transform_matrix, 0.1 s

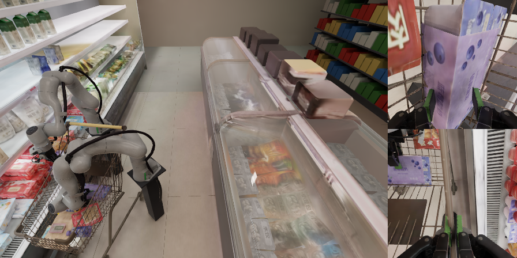R 427 -90 309, -3 -3 -100, 63 -77 1, 10. L 349 120 16, -68 -31 -66, -47 -51 72, 59. Camera 408 1348 1426, -57 -54 -62, -69 72 0
right matrix: 0.773 0.634 -0.028 0.427 0.633 -0.773 -0.035 -0.090 -0.044 0.009 -0.999 0.309; gripper: 0.010
left matrix: 0.560 -0.468 -0.683 0.349 -0.803 -0.510 -0.309 0.120 -0.204 0.721 -0.662 0.016; gripper: 0.059

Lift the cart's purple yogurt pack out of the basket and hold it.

right matrix: 0.773 0.634 -0.008 0.441 0.634 -0.773 -0.005 -0.073 -0.009 -0.001 -1.000 0.308; gripper: 0.000
left matrix: 0.583 -0.466 -0.665 0.322 -0.785 -0.534 -0.314 0.102 -0.209 0.705 -0.678 0.015; gripper: 0.058
